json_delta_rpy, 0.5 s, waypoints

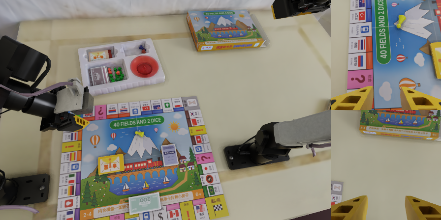R 286 -383 283, 42 4 -91, 13 -99 1, 37. L 149 137 98, -1 -62 -78, -100 7 -5, 26. Camera -78 6 558, 43 -16 -89, -16 -98 10

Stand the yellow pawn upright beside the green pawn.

{"right": {"position": {"x": -7.8, "y": -17.2, "z": 17.1}, "rotation": {"roll": 0.1, "pitch": -2.4, "yaw": -7.8}, "grip": 0.39}, "left": {"position": {"x": -28.9, "y": -121.6, "z": -46.5}, "rotation": {"roll": -19.8, "pitch": 0.7, "yaw": -25.9}}}
